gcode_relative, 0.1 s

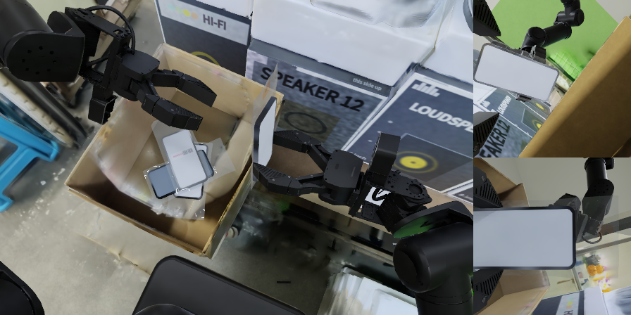R 384 58 336, 1 99 -17, 95 -6 -31, 78. L 394 165 390, -1 -97 -24, 79 14 -60, 94. Camera 164 16 913, 31 13 -94, 40 -92 0

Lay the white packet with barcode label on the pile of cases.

T1 G91 G1 X-0.2 Y-8.4 Z-5.6 A-1.5 B-0.4 C0.2 S62.5
T2 G91 G1 X-0.4 Y3.2 Z-5.1 A2.0 B2.5 C0.9 S94.3
